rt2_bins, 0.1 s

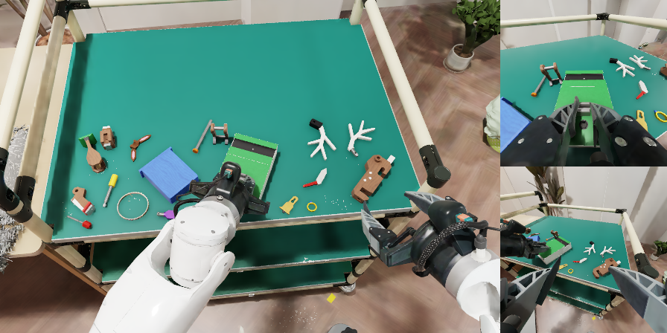R 428 -237 182, 82 26 -50, 30 -95 0, 86. L 562 -12 53, 75 -30 -59, -39 -92 -2, 20. Camera 179 6 746, 51 -5 -86, -9 -100 1

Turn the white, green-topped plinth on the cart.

0 128 128 128 128 128 128 0 126 127 128 128 128 140 255
